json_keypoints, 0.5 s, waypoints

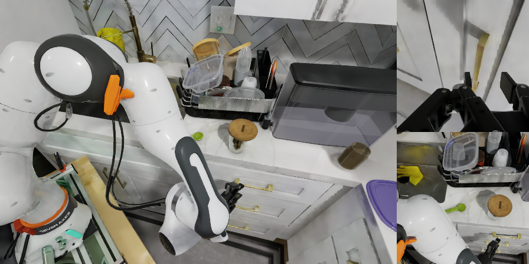R 515 -327 93, 93 -1 -38, 37 26 89, 40. Camera 176 -466 782, 46 50 -73, 74 -67 0
{"arm": {"points": [403.5, -325.8, 138.5, 503.4, -334.9, 66.1, 525.7, -319.5, 120.1]}}

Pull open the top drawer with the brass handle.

{"arm": {"points": [449.0, -325.3, 118.5, 556.0, -328.5, 63.3, 563.5, -323.3, 81.2]}}
